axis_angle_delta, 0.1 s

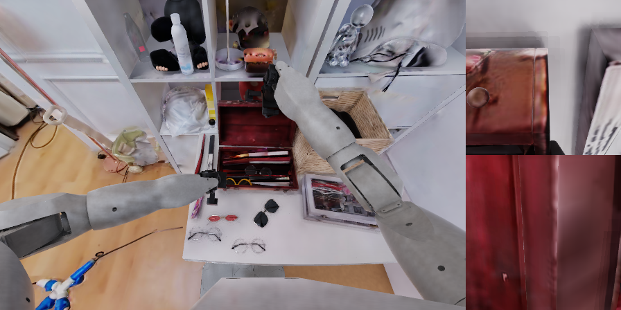R 769 -96 242, 29 -2 -96, 96 -4 29, 87. L 499 136 63, 45 -3 -89, 6 100 0, 7. Base. Head 0 58. Camera 160 60 804, 53 0 -85, 0 -100 0

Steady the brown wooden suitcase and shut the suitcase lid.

right position: 0.4 0.4 -1.8; rotation: 0.18 0.98 -0.01 4.9; gripper: 8.8
left rotation: -0.93 0.05 -0.36 0.1; gripper: 0.0
head: 0.0 0.1
